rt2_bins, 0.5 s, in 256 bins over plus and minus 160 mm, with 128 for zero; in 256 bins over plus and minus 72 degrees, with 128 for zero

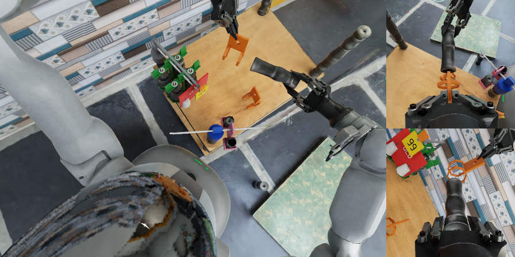R 544 -22 650, 21 93 -32, 47 19 86, 47. L 495 174 728, 13 -48 -87, -97 -26 0, 6. Camera 128 8 1257, 16 14 -98, 67 -75 0

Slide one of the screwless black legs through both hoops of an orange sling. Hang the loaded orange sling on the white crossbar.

0 127 137 125 133 129 129 251 128 128 128 128 128 128 255
